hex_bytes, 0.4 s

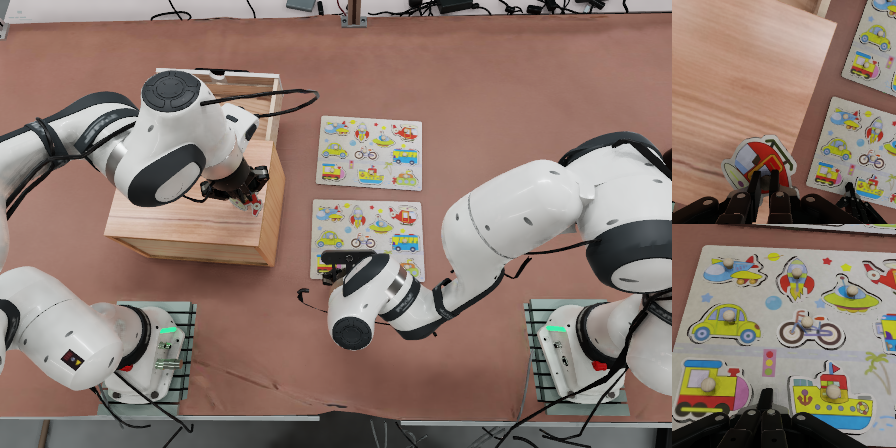R 11 1021 216, 0 86 52, 100 0 0, 0. L -201 764 314, 3 100 1, 97 -3 26, 12. Camera 1041, -2 95 31, 100 2 0

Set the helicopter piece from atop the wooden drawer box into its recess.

8048007FA800800800FFF831BEE8667FD7F6D94FEF
